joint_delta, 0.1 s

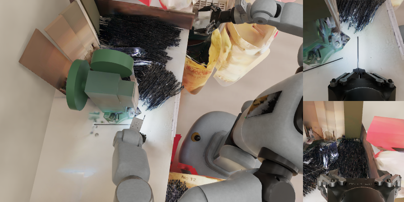R joints -107 40 55 124 48 -34 -6, 431 -349 217, 80 21 -56, 27 -96 1, 102. L joints 137 51 -50 -100 -70 14 18, 416 209 68, 6 -25 -97, -98 -17 -2, 3. Camera 287 314 1270, 12 -22 -97, -87 -49 0

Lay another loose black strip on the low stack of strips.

L515511461456427552430497
